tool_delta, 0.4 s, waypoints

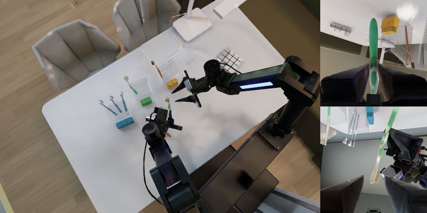R 68 754 207, -90 27 -34, 35 -2 -94, 36. L 43 843 157, 35 46 81, -94 20 29, 12. Camera 1032, 0 98 21, 100 0 0

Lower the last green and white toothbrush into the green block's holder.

R494513499489498497499 L479497498513481519488
